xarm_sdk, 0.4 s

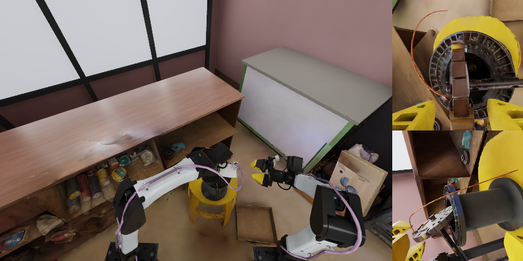R 336 -237 195, 40 86 -32, -15 -28 -95, 85. L 297 -50 256, 38 -30 -87, -91 2 -41, 47. Camera -79 33 940, 67 2 -74, 3 -100 0
right.set_servo_cartesian([336.3, -237.3, 195.2, -108.4, 0.8, -25.5])
right.set_gripper_position(762)
left.set_servo_cartesian([296.5, -50.1, 255.8, -154.8, -15.4, -98.7])
left.set_gripper_position(419)

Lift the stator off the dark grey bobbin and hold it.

right.set_servo_cartesian([336.4, -237.3, 195.3, -108.4, 0.8, -25.5])
right.set_gripper_position(753)
left.set_servo_cartesian([299.4, -46.3, 247.5, -155.2, -15.4, -97.7])
left.set_gripper_position(415)
